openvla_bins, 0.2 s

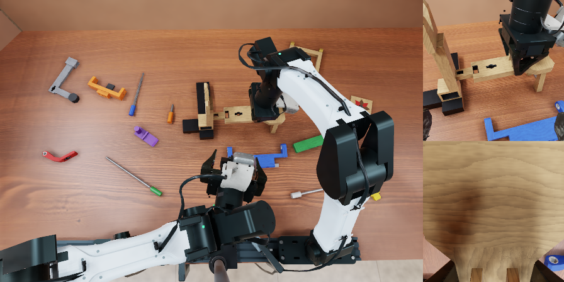R 133 -82 770, -9 33 94, 6 95 -32, 48. L 56 42 615, 18 -75 64, 98 20 -4, 94. Camera 787, 0 -31 -95

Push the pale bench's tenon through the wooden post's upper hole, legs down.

128 128 128 128 128 128 98 128 128 128 128 128 128 255
